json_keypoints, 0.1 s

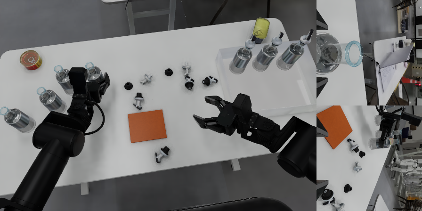R 424 -142 129, 61 67 -42, 74 -67 0, 68. L 627 200 77, 89 -17 -42, -19 -98 0, 74. Camera 161 39 879, 37 -6 -93, -15 -99 0
{"right": {"points": [350.2, -222.3, 178.6, 391.5, -112.1, 128.7, 456.3, -171.4, 128.7]}, "left": {"points": [520.6, 220.6, 127.5, 618.3, 153.4, 76.9, 636.5, 246.0, 77.0]}}

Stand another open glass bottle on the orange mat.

{"right": {"points": [326.3, -182.5, 180.9, 349.4, -67.1, 130.9, 423.2, -115.7, 130.9]}, "left": {"points": [520.5, 221.0, 127.3, 618.1, 153.0, 76.8, 636.6, 246.8, 76.8]}}
